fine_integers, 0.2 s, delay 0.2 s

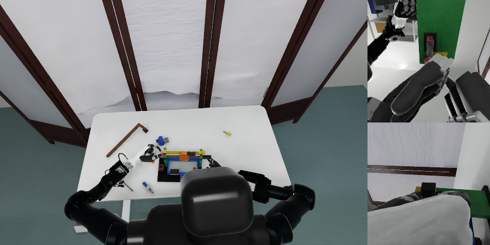R 405 -102 110, 89 44 15, 14 6 -99, 22, tips -18 141 185, -14 179 189, -25 143 149, -46 148 144, -68 151 138. L 422 146 153, -8 -98 18, 100 -8 -1, 11, tips 45 123 188, 46 177 194, 49 130 148, 69 134 140, 89 138 129. Camera -104 41 1182, 57 -2 -82, -4 -100 -1
40534,-10220,11008,-12616,7794,-9201,2195,-1797,14085,18490,-1354,17931,18853,-2496,14268,14914,-4635,14767,14358,-6771,15062,13810,42214,14600,15265,11188,10477,-13612,1140,4462,12327,18838,4559,17711,19442,4934,13023,14848,6930,13429,14013,8936,13786,12941

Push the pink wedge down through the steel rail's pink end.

40533,-10225,11005,-12616,7795,-9201,0,-1796,14020,18521,-1354,17916,18852,-2496,14268,14914,-4635,14767,14358,-6771,15062,13810,42135,14736,14240,11035,10530,-13641,0,4460,12310,18841,4559,17716,19442,4930,13023,14840,6929,13429,14013,8936,13787,12941
